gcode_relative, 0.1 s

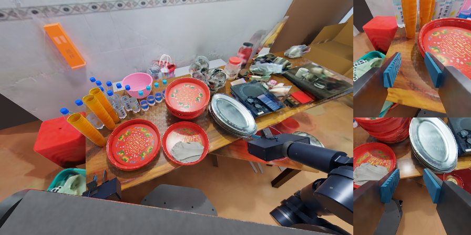R 439 -276 247, 62 22 -75, 34 -94 0, 37. L 233 363 128, 70 51 -50, 59 -81 0, 37. Base. Head 7 53. Camera 154 11 715, 61 7 -79, 12 -99 0

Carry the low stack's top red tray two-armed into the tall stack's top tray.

T1 G91 G1 X0.0 Y0.0 Z0.0 A0.0 B0.0 C0.0 S35.4
T2 G91 G1 X0.0 Y0.0 Z0.0 A0.0 B0.0 C0.0 S35.4
M100 (base) 4.3 2.5 -0.4
